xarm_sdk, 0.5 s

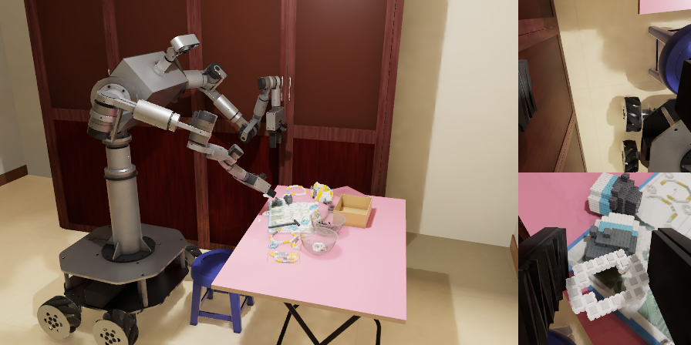R 427 126 73, 40 68 -62, 86 -51 0, 41. L 352 446 199, 1 0 -100, -2 -100 0, 72. Camera 1036 -1677 859, -32 88 -34, 94 34 0
right.set_servo_cartesian([426.9, 126.3, 73.4, -179.8, -51.6, 59.5])
right.set_gripper_position(487)
left.set_servo_cartesian([351.9, 446.3, 199.3, -179.8, -0.4, -1.2])
left.set_gripper_position(850)

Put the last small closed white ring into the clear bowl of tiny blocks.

right.set_servo_cartesian([503.6, 50.9, 112.3, -179.8, -50.4, 49.5])
right.set_gripper_position(404)
left.set_servo_cartesian([351.9, 446.4, 199.4, -179.8, -0.4, -1.3])
left.set_gripper_position(838)
